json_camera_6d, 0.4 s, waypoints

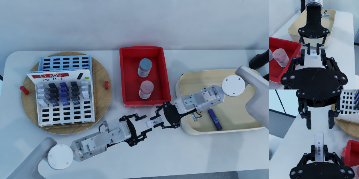R 71 104 737, -83 44 33, -38 -90 22, 19. L 28 107 686, 85 -26 45, 39 90 -22, 35. Camera 868, 10 -35 -93
{"right": {"position": [0.071, 0.104, 0.737], "rotation": [-0.397, -0.057, -0.916, -0.382, -0.897, 0.222], "gripper": 0.019}, "left": {"position": [0.028, 0.107, 0.686], "rotation": [0.349, -0.358, -0.866, 0.385, 0.897, -0.216], "gripper": 0.035}}

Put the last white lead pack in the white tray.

{"right": {"position": [0.071, 0.103, 0.736], "rotation": [-0.396, -0.054, -0.917, -0.384, -0.897, 0.219], "gripper": 0.006}, "left": {"position": [0.029, 0.110, 0.692], "rotation": [0.333, -0.358, -0.873, 0.381, 0.897, -0.222], "gripper": 0.029}}
